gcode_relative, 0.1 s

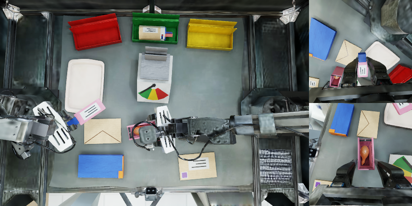R -63 5 67, -11 58 -81, 98 19 1, 53. L -38 276 106, 3 2 -100, 82 57 3, 25. Camera -10 -1 705, 7 -2 -100, 0 -100 2

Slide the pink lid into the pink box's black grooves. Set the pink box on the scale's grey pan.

T1 G91 G1 X0.0 Y0.0 Z0.0 A0.0 B0.0 C0.0 S41.3
T2 G91 G1 X-8.4 Y-7.1 Z-3.3 A0.2 B0.0 C-3.8 S0.0
